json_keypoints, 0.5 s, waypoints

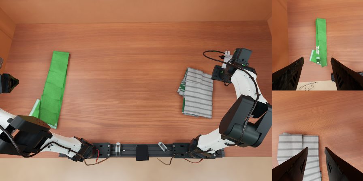R 364 -393 85, 37 -10 -92, -26 -96 0, 44. L 257 513 288, 45 -4 -89, -7 -100 1, 63. Camera 12 12 890, 32 1 -95, 0 -100 -1
{"right": {"points": [320.1, -381.4, 195.5, 372.8, -362.4, 84.7, 356.0, -423.8, 84.5]}, "left": {"points": [203.0, 517.7, 395.1, 254.1, 471.4, 288.5, 260.0, 554.0, 287.6]}}

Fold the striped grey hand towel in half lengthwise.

{"right": {"points": [325.5, -382.7, 191.7, 378.0, -363.1, 81.1, 363.4, -424.1, 81.1]}, "left": {"points": [203.1, 517.7, 395.1, 254.0, 471.9, 288.4, 259.9, 553.7, 287.6]}}
